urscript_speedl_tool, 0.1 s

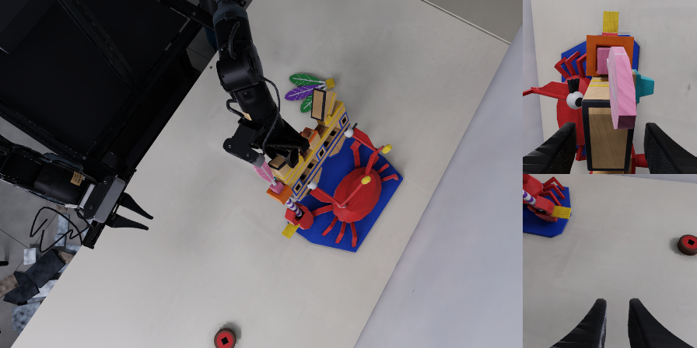R -232 737 66, 72 60 -34, -41 -3 -91, 15. L 42 735 195, 33 85 -42, -71 52 47, 51. Camera 964, 0 98 21, 100 0 0

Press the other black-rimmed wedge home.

speedl(in_tool([0.000, 0.000, 0.000, 0.00, 0.00, 0.00]), a=5) # right
rq_move(215) # right
speedl(in_tool([0.001, 0.002, 0.021, 0.00, 0.00, 0.00]), a=5) # left
rq_move(122) # left
